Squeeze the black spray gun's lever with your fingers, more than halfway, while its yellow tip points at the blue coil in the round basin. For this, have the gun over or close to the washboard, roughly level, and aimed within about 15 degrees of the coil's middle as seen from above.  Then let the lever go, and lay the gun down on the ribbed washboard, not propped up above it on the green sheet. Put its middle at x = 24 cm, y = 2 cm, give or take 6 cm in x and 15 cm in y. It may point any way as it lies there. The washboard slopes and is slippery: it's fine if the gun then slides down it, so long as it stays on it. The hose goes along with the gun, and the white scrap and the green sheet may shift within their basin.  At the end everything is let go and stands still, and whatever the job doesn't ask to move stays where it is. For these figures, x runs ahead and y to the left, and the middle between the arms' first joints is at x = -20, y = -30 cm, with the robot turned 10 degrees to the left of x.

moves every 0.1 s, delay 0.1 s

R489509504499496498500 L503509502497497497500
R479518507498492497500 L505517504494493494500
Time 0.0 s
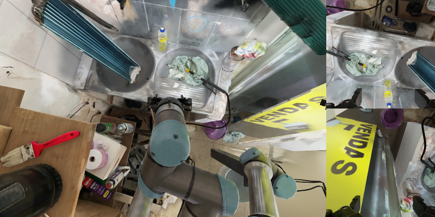C582 R658642278501588548400500501088 L502638281501587550400500503087

R461534514496486494494 L510532507489487489500
R447547519495481492494 L513545510485482485500
R434559524494476490490 L517556512482478482500
R425567527493473488490 L519563513479475480500
R420573529493471487490 L520567514478473478495
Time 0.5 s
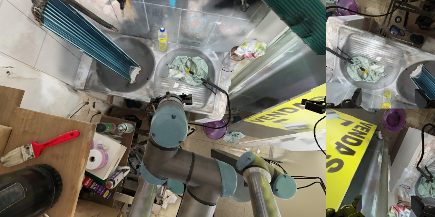C582 R646652283499590544401506486082 L506648283505592540401511488087

R418576529493469487492 L521569514477472478495
R418579530493469487490 L522570514476471477493
R418581530493469487492 L522571514476471477490
R420583530492469486491 L523571514476471477500
R422585530492468486492 L523571513476471477500
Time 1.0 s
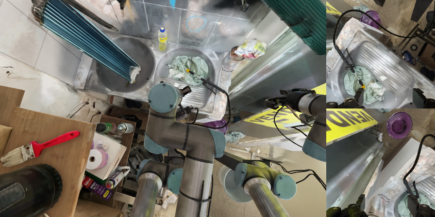C582 R622675292499593537412516455072 L512669288519596521414526457082

R427588530492468486491 L524570513476471477500
R431591531492468486492 L525570512476471477500
R441590529493472488491 L524565511478473478500
R450587527494475489492 L523561509479474479500
R464575523496483493493 L520551507482479482500
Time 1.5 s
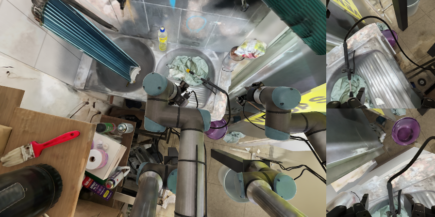C582 R601701301501596529434523429062 L519689292538592506438530427077

R476565520498489495495 L518542505485482485500
R486545514499494497500 L513529503490488490500
R492529508499497499500 L508518501494492494500
R496517504 L504510501496496497500
R498509501 L502505500498498498500
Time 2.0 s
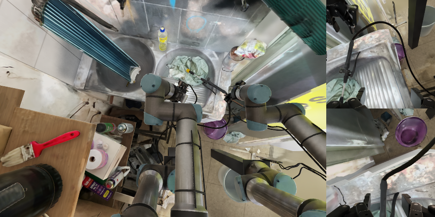C582 R593719307503596527444524421056 L524701293550587501456527414077

R499505500 L501503500
R499503500
hold
hold
hold
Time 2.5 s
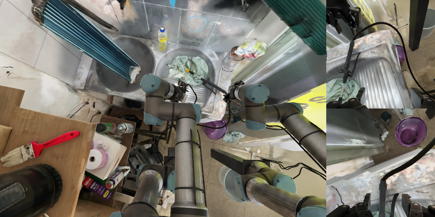C582 R593720307503596526444523420056 L525702293551586501457526413077

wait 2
R501508502500500499495
R502518505500500499495
R503532509501500499488
R504544512501500499488
R504547513500500499486
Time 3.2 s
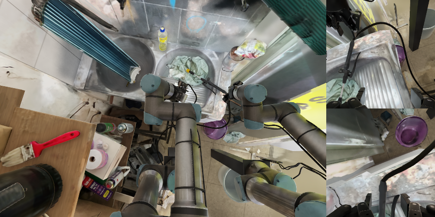C582 R593726309503596527445524420051 L525702293551586500458526413077

R504547513500500499488
R504539510500500499491
R503531508500500499493
R502520506500500500485
R502513504500500500486
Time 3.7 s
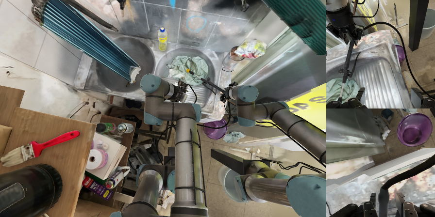C582 R593737311504596527445524420038 L525702293551586500457526413077

R502507502500500500473
R501503501500500500473
R501501501500500500472
R501500501500501500475
R501500500500501500485
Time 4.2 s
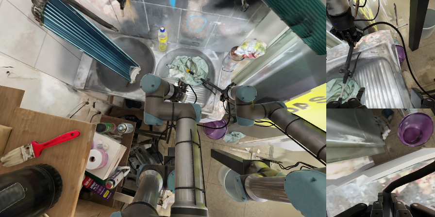C582 R594739312504596527445524420016 L525702293551586500457526413077

R501500500500501500485
R501500500500500500485
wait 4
R497492499 L502504500
R494485497 L504507500
R480479491498498503490 L508514500
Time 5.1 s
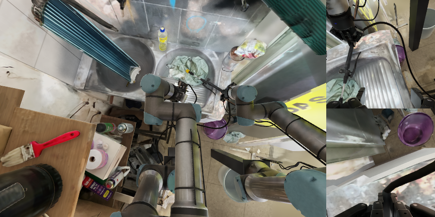C582 R594739312504596526445524420015 L525702294551586501457526413077

R466473486498496506490 L511521499
R447475478497495509490 L513526499
R433478472496493512490 L515529499
R422484467495492513490 L516531500
R416490464495492514490 L516532500
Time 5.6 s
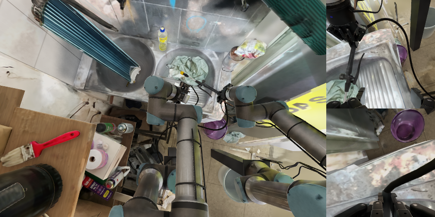C582 R583733307496597524447518417015 L528707294551586501457526413077

R418494464495492513490 L515531499
R422497466495492512490 L514529499
R434499471496493510490 L512525499
R445501475496494509490 L510521499500499501500
R462501483497496506490 L507515499
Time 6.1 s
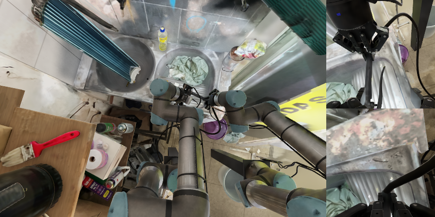C582 R560732297482597518452507412015 L533716294551586501457526413077

R476501489498498504490 L504510499
R486500494 L502506499
R492499497 L501504499
R495499499 L500503499
R497499499 L500502499
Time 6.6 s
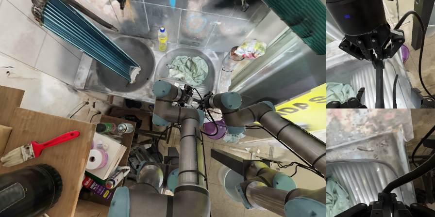C582 R553732294478596515454503411015 L534718294551586502458526413077

R498499500
hold
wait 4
L505507500499500499500
L509516499
L517529499498498498500
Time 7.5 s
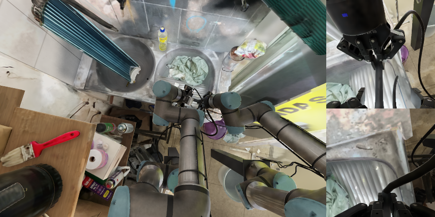C582 R552732293477596515454503411015 L534719294551586501458526413077

L523540497498498497500
L525542498498498497495
L524541498499498498495
L520533498499499499494
L516525498
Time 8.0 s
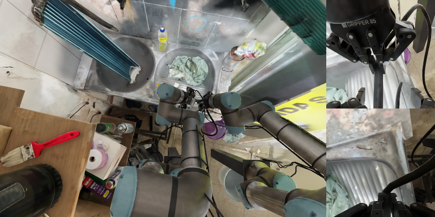C582 R552732293477596515454503411015 L540730293553585501460525412075

L511516499500500500488
L506510499500500500488
L504504502500500500474
L503501504500500500474
L503498507500500500467
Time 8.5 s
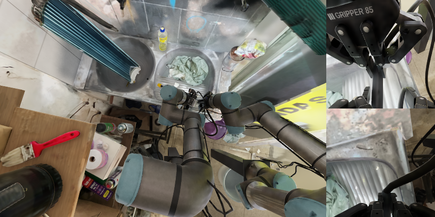C582 R552732294477596515454503411015 L544735293553585500460525412062

L504496510500500500469
L504495511500500500460
R499501498 L504494512500500500460
R498501497 L503494510501500500461
R498501496 L502495508501500500463
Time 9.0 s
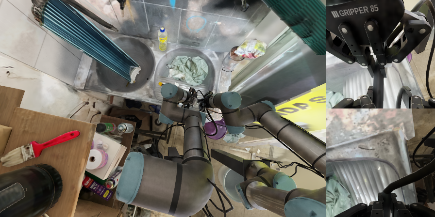C582 R553731294478596516454504411015 L544734295553585499460524412050

R498501496 L502496506501500500466
R498501496 L502497505501500500468
R498501496 L501497505501500500469
R498501496 L501497504501500500469
R498501496 L501498504
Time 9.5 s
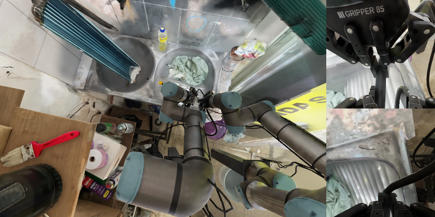C582 R553731295478596516454504411015 L544734296553585499460524412045

R498501496 L501498504
R498501496 L501498504
R498502496 L503497507502499500490
R498502496 L504496510503499499490
R498502496 L504496510503499499490
R498501496 L503496510503499499490
R498501496 L503496508503499500460
R498501496 L502497507502500500461
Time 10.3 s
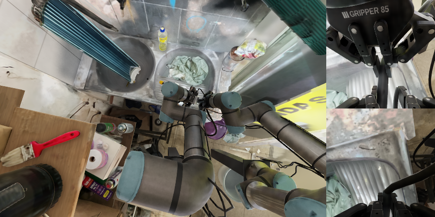C582 R553731295478596516454504411016 L545733297553585500461525412038

R498501496 L502497506502500500463
R498501496 L501498505502500500464
R498501496 L500497502502500500465
R498501496 L500497502502500500465
R498501496 L499499498502500500514
R498501496 L497502493502500500511
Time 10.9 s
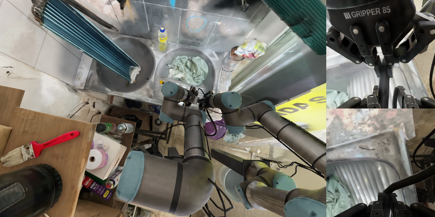C582 R553731295478596516454504411016 L545733297553585501461526412035

R498502496 L496504490502500500535
R498501497 L496505488501500500535
R499501498 L493499490501500500540
R498501497 L492489495501500500528
R500505500498499501490 L485475497501500500520
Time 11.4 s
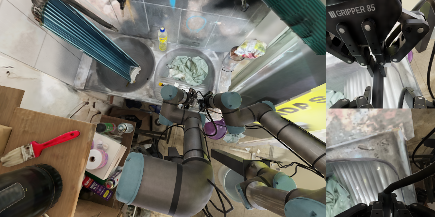C582 R553732294478596515454503411015 L544734294553585502461526412065

R502509504498498501490 L477465497500500500509
R504517508491495504490 L469450498500500500508
R506522511484492507490 L462438499500500500507
R506527512477489510490 L460435498500500500507
R507530512473487512490 L460435498500500500507
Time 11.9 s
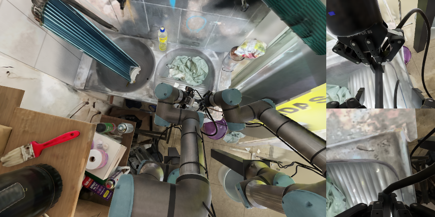C582 R553735295475596508457496410015 L536723293553585502461526412081

R506532510471486513490 L465443498501500500505
R506532509470485514490 L471451498
R505530507475488512490 L480466499
R504528505480490510490 L487478499
R502523504487494507490 L493488500
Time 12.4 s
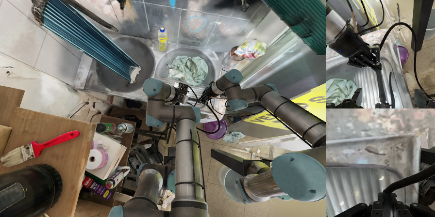C582 R555745297464590476473465410015 L527707293553585502460527412087

R501519503492496504490 L497493500
R501513502496498502490 L499496501
R501508501 L499497501
R501505501
R501503500
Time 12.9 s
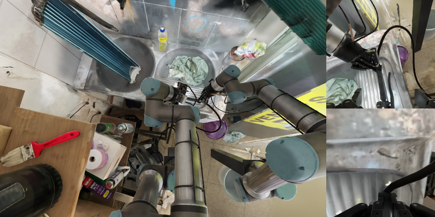C582 R555750298462586467479457413015 L525705293553585502460527412087

R500502500
hold
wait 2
R500501500499500500514
R501501500499500500511
R501500500500500500519
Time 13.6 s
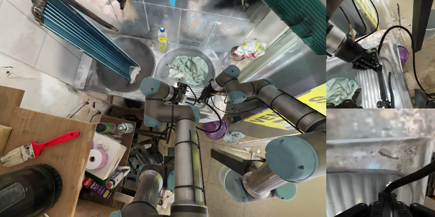C582 R555750298462586466479456413015 L525705293553585503461527412087

R501499501500500500519
R501496503500500500516
R501492504500500500507
R502482507
R503472511
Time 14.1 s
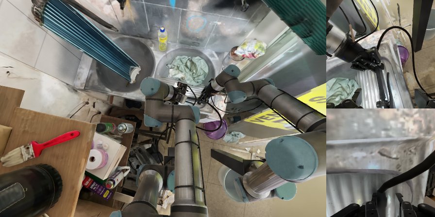C582 R555750298462586466479456413034 L525705293553585503461527412087

R505458514500500500512
R507446515500500500512
R508441514500500500521
R509439511501500500521
R509446508501500500518
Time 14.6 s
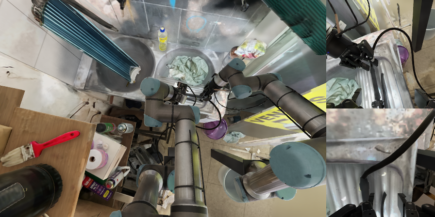C582 R557738302462586465479455413044 L525705293553585503461527412087

R508454505501500500514
R506468503501500500508
R504479502500500500505
R502488502
R502493501
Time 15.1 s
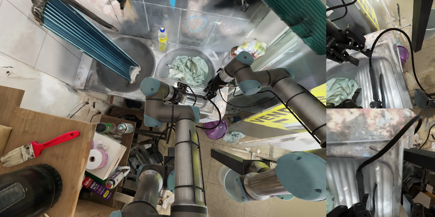C582 R559726303462586466479456413060 L525705293553585502461527412087

R501496501
R501497501
R501498501
hold
hold
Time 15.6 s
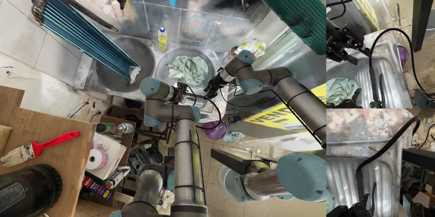C582 R559724303462586465479455413060 L525705293553585502461527412087

hold
hold
hold
hold
hold
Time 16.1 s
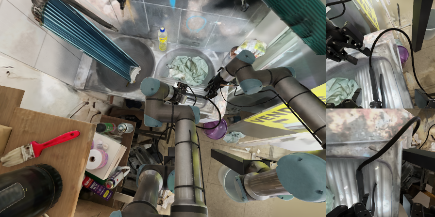C582 R559724303462586466479456413060 L525705293553585502461527412087

hold
hold
hold
hold
hold
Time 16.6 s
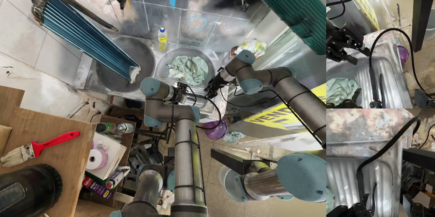C582 R559724303462586466479456413060 L525705293553585502461527412087

hold
hold
hold
hold
hold
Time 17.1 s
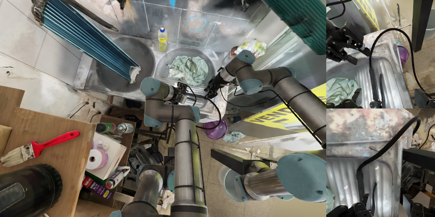C582 R559724303462586466479456413060 L525705293553585502461527412087

done
